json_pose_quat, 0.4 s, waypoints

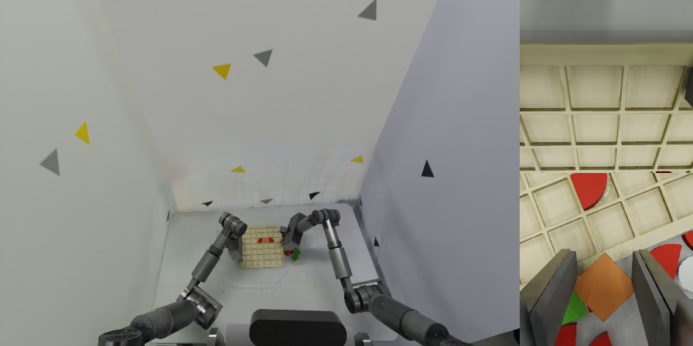R 567 -23 43, 14 40 -91, 96 -30 2, 27. L 511 177 18, 2 -14 -99, 99 10 0, 80. Camera -55 51 1262, 64 3 -76, 4 -100 -1
{"right": {"position": [0.567, -0.023, 0.043], "rotation": [0.119, -0.784, -0.581, -0.180], "gripper": 0.027}, "left": {"position": [0.511, 0.177, 0.018], "rotation": [0.052, 0.669, 0.740, -0.046], "gripper": 0.080}}

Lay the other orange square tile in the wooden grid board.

{"right": {"position": [0.564, -0.009, 0.042], "rotation": [0.111, -0.802, -0.559, -0.180], "gripper": 0.024}}
